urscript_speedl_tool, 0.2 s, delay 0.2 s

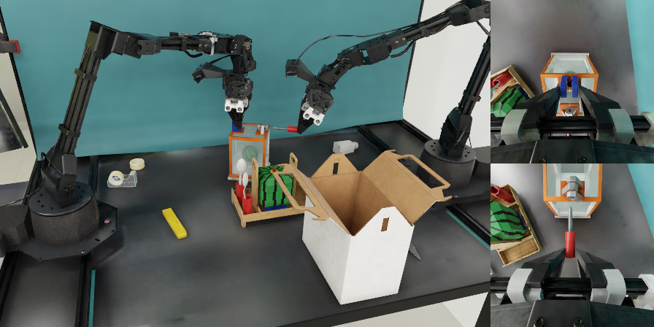R 145 476 1030, -46 88 8, 16 0 99, 14. L -17 473 1059, -3 100 1, 15 -1 99, 26. Camera 627, 0 49 87, 100 0 0

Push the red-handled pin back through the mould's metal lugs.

speedl(in_tool([-0.002, -0.001, 0.000, 0.00, 0.00, 0.00]), a=5) # right
rq_move(255) # right
speedl(in_tool([0.003, 0.000, 0.002, 0.00, 0.00, 0.00]), a=5) # left
rq_move(255) # left
